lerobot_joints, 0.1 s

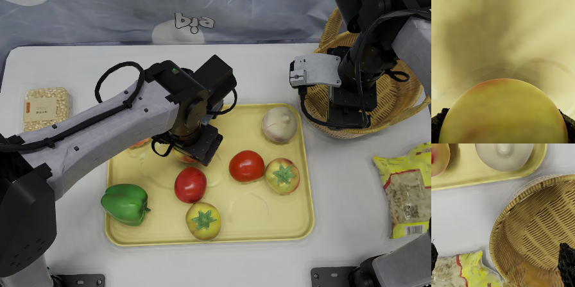R joints 11 102 96 -85 0 -71, 314 -234 171, -2 -1 -100, 99 -14 -2, 93. L joints -44 116 88 -62 0 -16, 274 34 57, 0 -1 -100, -49 -87 1, 75. Camera 55 -7 721, 32 -2 -95, -3 -100 1
{"right_j1.pos": 11.4, "right_j2.pos": 102.0, "right_j3.pos": 96.2, "right_j4.pos": -85.1, "right_j5.pos": 0.2, "right_j6.pos": -70.8, "right_grip.pos": 99, "left_j1.pos": -44.3, "left_j2.pos": 115.7, "left_j3.pos": 88.5, "left_j4.pos": -61.9, "left_j5.pos": -0.1, "left_j6.pos": -15.7, "left_grip.pos": 80}

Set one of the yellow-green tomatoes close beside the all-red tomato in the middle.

{"right_j1.pos": 11.4, "right_j2.pos": 102.0, "right_j3.pos": 96.2, "right_j4.pos": -85.1, "right_j5.pos": 0.2, "right_j6.pos": -70.8, "right_grip.pos": 100, "left_j1.pos": -44.2, "left_j2.pos": 116.8, "left_j3.pos": 88.4, "left_j4.pos": -61.6, "left_j5.pos": -0.4, "left_j6.pos": -16.2, "left_grip.pos": 74}
